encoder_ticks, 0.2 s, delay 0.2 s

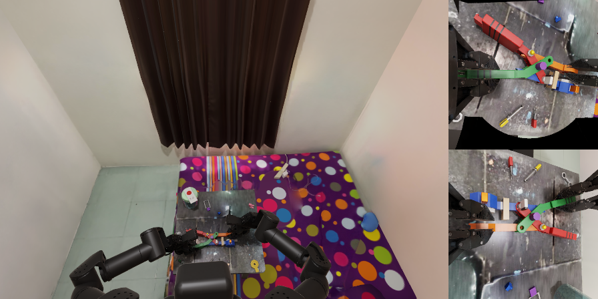R joints -45 -47 64 -97 -10 31 57, 436 -105 38, -3 50 -87, 100 4 -1, 16. L joints -38 52 -65 -121 34 56 -19, 363 80 28, 17 -48 -86, -95 -31 -1, 16. Camera -40 -46 1335, 65 -2 -76, 0 -100 2
1541,1515,2773,943,1934,2396,2696,16,1611,2638,1303,676,2430,2683,1834,16

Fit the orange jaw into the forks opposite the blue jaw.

1540,1518,2776,942,1936,2395,2693,0,1611,2638,1303,676,2430,2683,1834,0
